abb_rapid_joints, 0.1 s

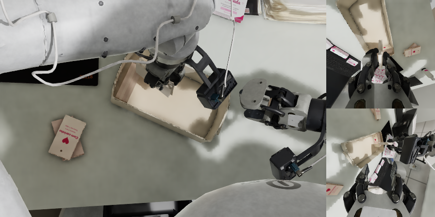R joints -6 -5 -18 -139 -111 -18 -5, 273 -90 222, 28 78 -57, 39 45 81, 65. L joints -6 -62 14 -100 31 -57 -50, 333 55 167, -13 -12 -98, -73 68 2, 11. Camera 146 206 876, 18 -20 -96, -5 -98 20
T_ROB_R: MoveAbsJ [-6.4,-5.0,-18.1,-139.3,-110.8,-18.0,-5.4], vmax, fine, tool0;
T_ROB_R: g_MoveTo 65.0;
T_ROB_L: MoveAbsJ [-6.1,-61.8,13.9,-100.5,30.5,-57.1,-50.1], vmax, fine, tool0;
T_ROB_L: g_MoveTo 10.8;

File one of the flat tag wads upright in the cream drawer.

T_ROB_R: g_MoveTo 65.6;
T_ROB_L: MoveAbsJ [-21.4,-69.8,31.4,-102.2,56.9,-57.2,-18.4], vmax, fine, tool0;
T_ROB_L: g_MoveTo 0.0;
